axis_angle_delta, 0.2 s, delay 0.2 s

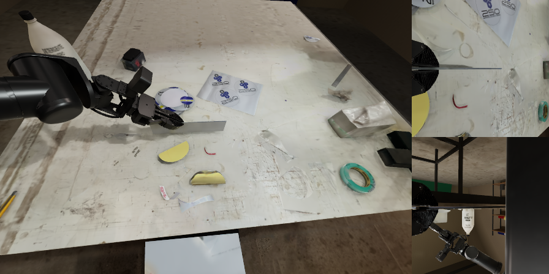R -18 -106 -7, 68 73 0, -1 1 100, 3. L 471 68 82, 4 -76 -64, -100 -4 -2, 3. Camera 161 15 520, 50 -8 -86, -6 -100 6

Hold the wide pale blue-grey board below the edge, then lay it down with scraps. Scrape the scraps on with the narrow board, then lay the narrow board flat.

right position: 0.5 0.3 0.0; rotation: 0.91 0.24 -0.35 0.3; gripper: 0.0
left position: 0.0 -0.1 -0.7; rotation: -0.56 0.82 -0.14 0.3; gripper: 0.0
